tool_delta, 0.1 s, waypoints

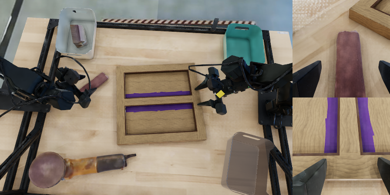R 213 752 293, -70 71 -5, -6 1 100, 57. L -218 750 346, 57 63 53, 68 1 -73, 67. Camera 795, 1 93 36, 100 -1 0

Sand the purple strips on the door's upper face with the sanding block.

R497499507499501501499 L492501517500500500499
